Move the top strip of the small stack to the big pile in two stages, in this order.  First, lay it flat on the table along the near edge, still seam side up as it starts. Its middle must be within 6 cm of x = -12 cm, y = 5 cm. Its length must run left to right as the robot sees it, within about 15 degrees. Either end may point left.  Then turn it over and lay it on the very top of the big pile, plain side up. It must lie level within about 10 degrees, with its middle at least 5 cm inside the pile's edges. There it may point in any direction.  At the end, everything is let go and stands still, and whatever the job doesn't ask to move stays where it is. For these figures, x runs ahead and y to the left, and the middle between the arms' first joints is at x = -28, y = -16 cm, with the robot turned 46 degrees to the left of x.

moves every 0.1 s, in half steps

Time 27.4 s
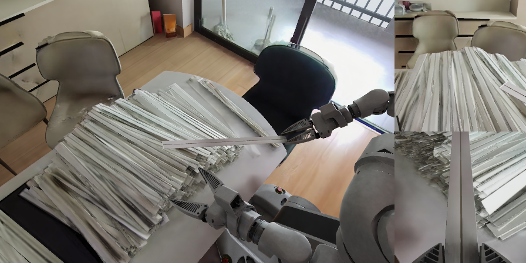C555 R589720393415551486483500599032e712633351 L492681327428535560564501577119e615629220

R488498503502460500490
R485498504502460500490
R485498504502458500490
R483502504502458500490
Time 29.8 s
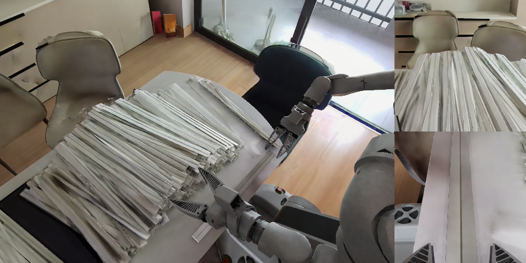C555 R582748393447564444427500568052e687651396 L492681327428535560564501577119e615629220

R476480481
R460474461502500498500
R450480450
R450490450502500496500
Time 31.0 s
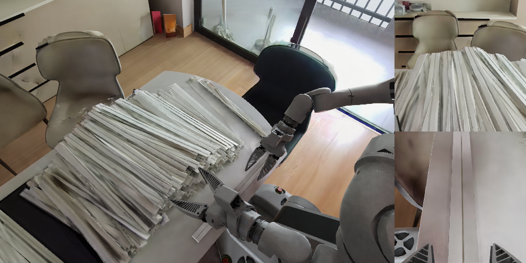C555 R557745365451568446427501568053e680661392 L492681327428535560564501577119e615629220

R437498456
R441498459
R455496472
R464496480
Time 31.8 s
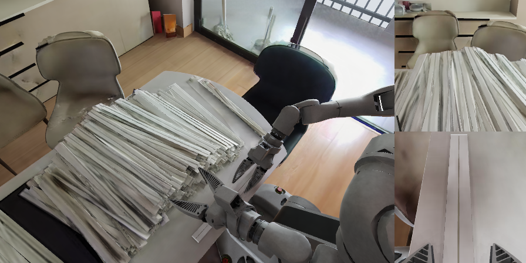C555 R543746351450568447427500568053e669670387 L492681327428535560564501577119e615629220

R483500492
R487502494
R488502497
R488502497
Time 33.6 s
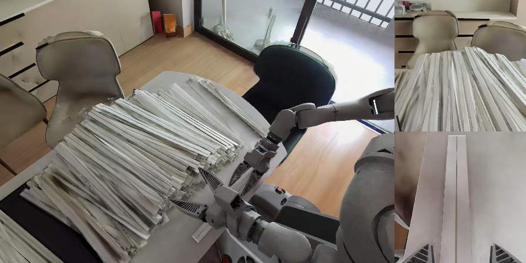C555 R539748349450569447427500569053e665672385 L492681327428535560564501577119e615629220

R505508495
R505506495
R502506498
R502506498
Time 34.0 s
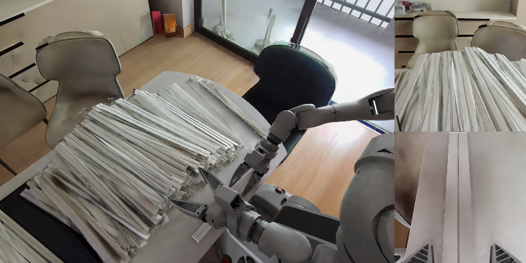C555 R540749348451570448427500569053e665672385 L492681327428535560564501577119e615629220

R502506496
R500504496
R500506498
R500506498
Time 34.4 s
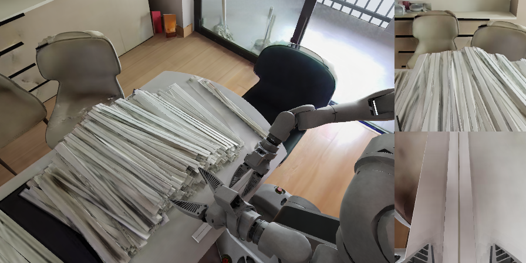C555 R540750348451569447427500569053e665672385 L492681327428535560564501577119e615629220

R500500500
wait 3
R500502500
hold
R500502498500500500460
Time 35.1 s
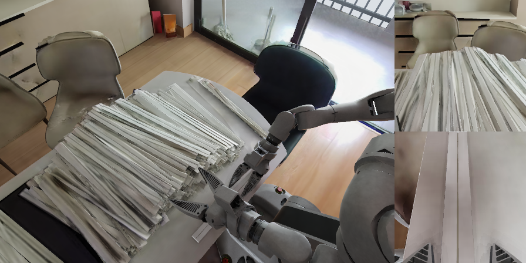C555 R539750348451569447427500569045e665673385 L492681327428535560564501577119e615629220

R502502498500500500460
R502502498500500500463
R502502500500500500474
R502502500500500500474
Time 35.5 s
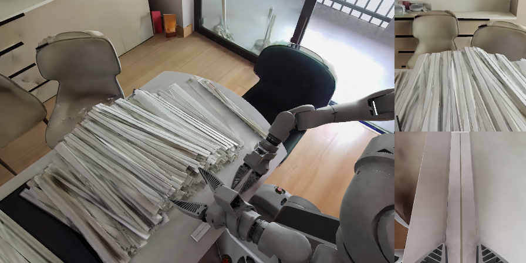C555 R539750348451569447427500569027e665672385 L492681327428535560564501577119e615629220

R502502498500500500474
R502490500
R500476500
R500446500
R500420500
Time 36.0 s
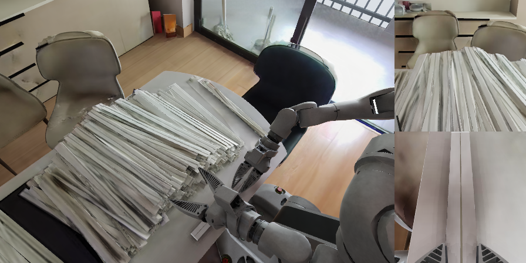C555 R539743348451570448427500569027e665672386 L492681327428535560564501577119e615629220

R502444498
R502480496
R502496498
R500496498
R500496498
R500496498
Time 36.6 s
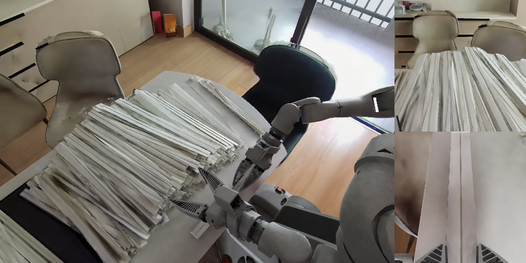C555 R539739348451570448427500569027e666671387 L492681327428535560564501577119e615629220

hold
hold
R500480498494500499490 L509490491509502495495
R502460498490500501490 L518480482516504488495
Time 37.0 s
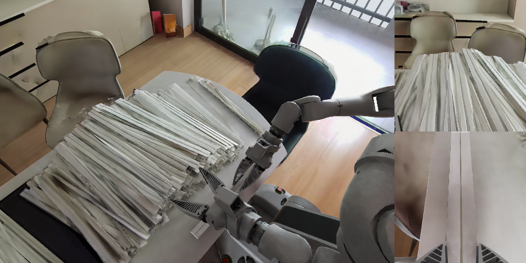C555 R539735348451568446427502569027e666671387 L493680326429534562565496576115e616626220

R502444502486502500490 L527474473523506481493
R504436500482502500490 L534470470529506479500e510420481
R500434502478504499490 L536476470531506478493e499424476
R500438502478506497490 L539488475529508475495
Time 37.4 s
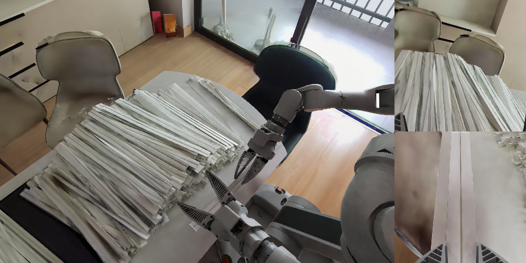C555 R539723349449560438429511569027e666671388 L499674321437530572566471569106e618613217

R498442504478508497490 L539496481529510475493
R496442503476510499490 L536502482531508478500
R491448505474514499490 L534512486531508478493e476492479
R491454505474514497490 L531518490531508478500e471504476
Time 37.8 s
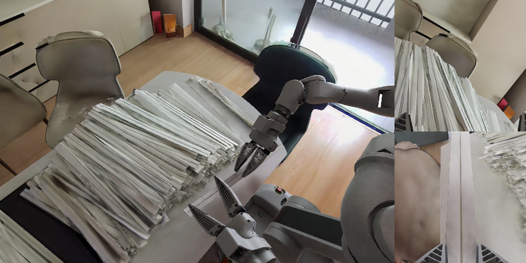C555 R538712351445551434434522572027e666671387 L506673319445523581564449558098e616609215

R489460509472516495490 L532528498529508475494
R486464512472520495490 L532532504531508476500
R484470516470522494490 L535536514531508478493
R482474518470526494490 L532536518531508478495
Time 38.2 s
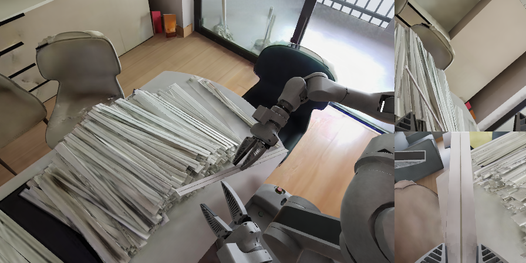C555 R536704353438540432444538573027e666673381 L513680319453514587556428541090e611615212

R477478521470528494490 L529532524529508479493
R477480519468526496490 L529530528527508479500
R477484521466526496490 L526526533524506481493
R477486521466526498490 L524524535524506485500
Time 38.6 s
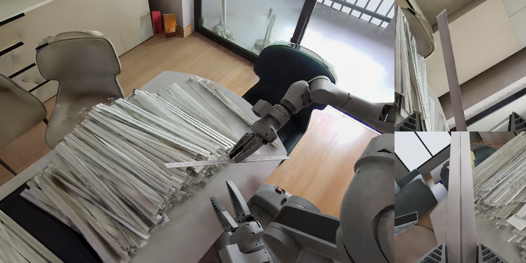C555 R531698359426526438460557572027e664676370 L520686325460502591545413522079e606627213

R477488521466524500490 L522520537522506487494
R477488521466524500490 L519520539520504486500
R475490523466524500490 L519516541518504488493
R477490521466524502490 L517516540516504488495
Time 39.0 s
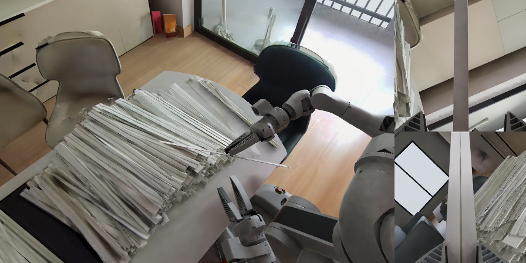C555 R527696362418513445469571563027e662677361 L524690332462494592538408510072e604635215

R477492523465524504490 L515514540515504490493
R477490523465524504490 L513512540515502492500
R475492525465524506490 L510508537513502494500
R477492525465522506490 L508508537511502493500
